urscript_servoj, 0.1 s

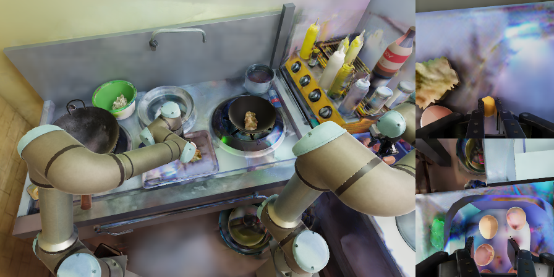R joints 28 -85 104 -110 -91 29, 353 -758 203, 0 0 -100, 100 0 0, 47. L joints 48 -61 100 -130 -90 -43, 542 65 30, -1 1 -100, -4 100 1, 15. Camera -121 -46 1085, 56 -3 -83, -9 -100 -2
servoj([0.4839, -1.4812, 1.8145, -1.9134, -1.5807, 0.4983]) # right
rq_move(117) # right
servoj([0.8401, -1.0670, 1.7497, -2.2604, -1.5771, -0.7563]) # left
rq_move(212) # left

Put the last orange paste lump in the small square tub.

servoj([0.4894, -1.4879, 1.8178, -1.9102, -1.5807, 0.5038]) # right
rq_move(36) # right
servoj([0.8404, -1.0745, 1.7464, -2.2497, -1.5771, -0.7562]) # left
rq_move(213) # left
